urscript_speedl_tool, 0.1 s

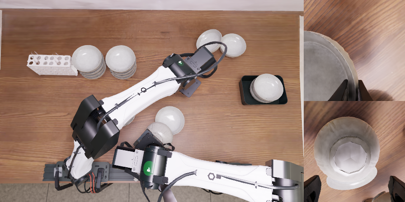R 13 664 42, 4 93 37, -75 -22 63, 70. L 125 662 261, 20 94 27, 77 2 -64, 11. Camera 785, 1 96 28, 100 -1 0

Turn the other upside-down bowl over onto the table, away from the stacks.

speedl(in_tool([-0.001, -0.013, 0.011, -0.05, 0.03, 0.55]), a=5) # right
rq_move(68) # right
speedl(in_tool([-0.021, 0.007, 0.055, 0.24, 0.02, 0.47]), a=5) # left
rq_move(255) # left
